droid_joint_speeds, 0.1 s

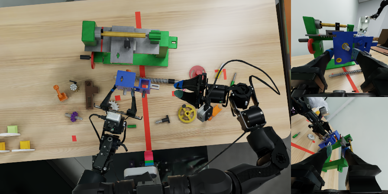R joints 28 61 -46 82 -17 15 62, 288 -104 281, 21 97 -14, 56 0 83, 26. L joints 9 -16 29 77 -15 4 -40, 316 59 196, 92 -34 20, -36 -93 2, 51. Camera 175 0 1470, 8 -1 -100, -9 -100 0

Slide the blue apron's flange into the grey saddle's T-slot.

[0.00, 0.00, 0.00, 0.00, 0.00, 0.00, 0.00, 0.71, -0.12, 0.16, -0.03, -0.32, 0.04, 0.12, -0.22, 0.88]
